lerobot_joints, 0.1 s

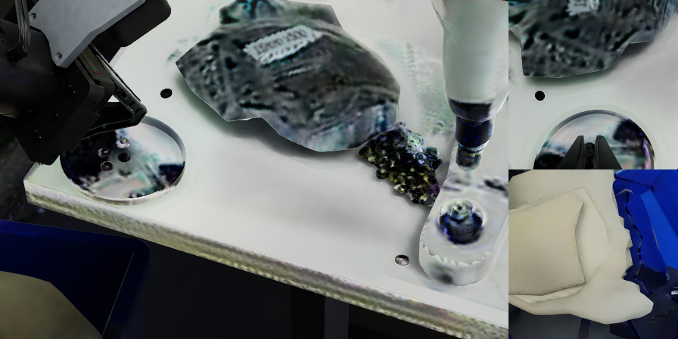R joints -12 77 99 -85 -6 -11, 274 -269 319, 47 0 -88, 1 -100 0, 98. L joints 48 116 71 -18 40 57, 377 487 55, 71 -17 -69, -30 -95 -7, 8. Camera -97 -106 751, 50 49 -71, 68 -73 -3
{"right_j1.pos": -11.8, "right_j2.pos": 77.0, "right_j3.pos": 99.0, "right_j4.pos": -84.6, "right_j5.pos": -5.8, "right_j6.pos": -11.0, "right_grip.pos": 100, "left_j1.pos": 47.9, "left_j2.pos": 116.2, "left_j3.pos": 71.1, "left_j4.pos": -18.1, "left_j5.pos": 39.8, "left_j6.pos": 57.0, "left_grip.pos": 8}

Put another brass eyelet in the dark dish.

{"right_j1.pos": -11.8, "right_j2.pos": 77.0, "right_j3.pos": 99.0, "right_j4.pos": -84.6, "right_j5.pos": -5.8, "right_j6.pos": -11.0, "right_grip.pos": 100, "left_j1.pos": 49.5, "left_j2.pos": 119.2, "left_j3.pos": 73.0, "left_j4.pos": -22.9, "left_j5.pos": 42.0, "left_j6.pos": 61.8, "left_grip.pos": 4}
